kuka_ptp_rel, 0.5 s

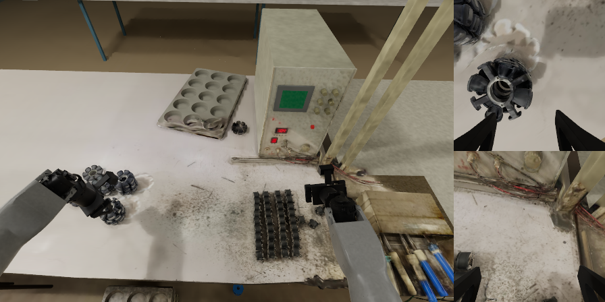R joints 5 -10 1 97 1 -40 0, 603 -290 116, 79 -9 -61, 3 -98 17, 89. L joints 5 59 -20 -87 6 47 52, 512 485 115, 17 -15 -97, -66 -75 -1, 54. Torso joints -65. Base. Camera 155 59 840, 65 0 -76, 1 -100 0

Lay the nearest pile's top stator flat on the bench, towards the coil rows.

L: PTP_REL {A1 1.67, A2 -0.25, A3 -3.51, A4 1.99, A5 -0.09, A6 -1.08, A7 0.12}
L: GRIP(54.6)
